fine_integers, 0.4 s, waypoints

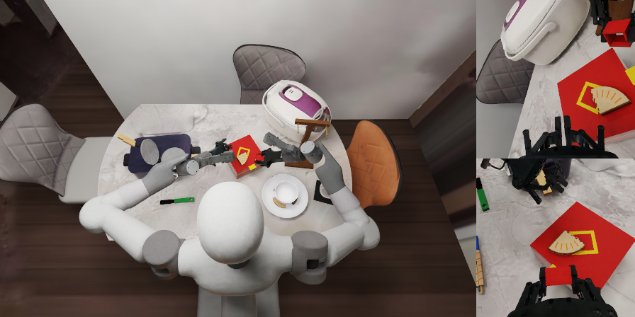R 448 -99 179, 23 76 -61, 96 -28 1, 30. L 501 40 194, 64 -63 -45, -72 -27 -64, 4. Camera -95 -10 1202, 47 1 -88, 0 -100 -1
44843,-9865,17924,-19382,-14672,-9606,2984,50128,4021,19365,-18713,18924,-16484,365

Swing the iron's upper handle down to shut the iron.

48053,128,15095,-17995,-16579,-8193,1788,47641,13891,25201,-16934,13467,-20470,884
